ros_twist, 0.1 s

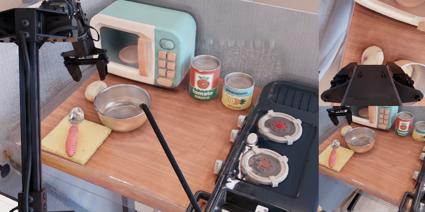R 377 198 65, 7 -15 -99, 32 -93 17, 48. Camera -185 -274 548, 69 37 -62, 47 -88 0

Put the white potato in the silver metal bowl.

twist: {linear: {x: -0.005, y: -0.010, z: -0.011}, angular: {x: 0.00, y: 0.00, z: 0.00}}
gripper: {position: 0.049}
